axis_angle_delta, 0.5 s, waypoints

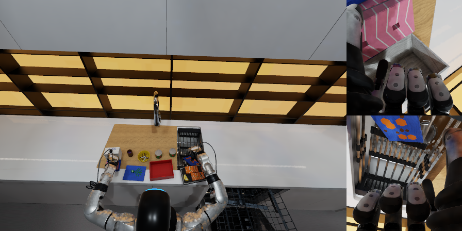R 391 -183 117, -4 17 -99, -98 -17 1, 53, tips -10 -63 143, -9 -130 145, 3 -82 91, 19 -84 92, 32 -91 84. L 354 353 52, -5 34 -94, 100 9 -2, 59, tips -8 66 141, -8 140 142, 6 89 85, 19 95 84, 32 100 78. Camera -66 -42 963, 71 -1 -71, 1 -100 3

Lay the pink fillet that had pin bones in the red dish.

right rotation: 0.18 0.05 -0.98 0.2; gripper: 5.4; thumb: 0.0 -0.1 0.0; index: 0.0 0.1 0.0; little: 0.0 0.0 0.0
left position: -0.4 0.7 -0.8; rotation: 0.18 -0.21 0.96 3.4; gripper: 6.2; thumb: 0.0 0.0 0.0; index: 0.0 0.0 0.0; ring: 0.0 0.0 0.0
